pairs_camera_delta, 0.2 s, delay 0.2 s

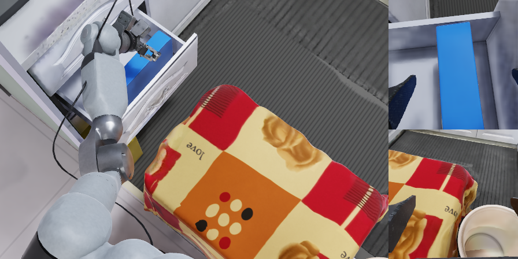R 409 385 970, 31 -55 77, 92 36 -12, 100. L -150 -275 1432, 32 -10 94, 77 62 -19, 99. Camera 1272, 0 -31 -95

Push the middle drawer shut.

L: position x=+56 y=+42 z=-33 rotation rx=+2.0 ry=-4.8 rz=+16.7 grip=+1
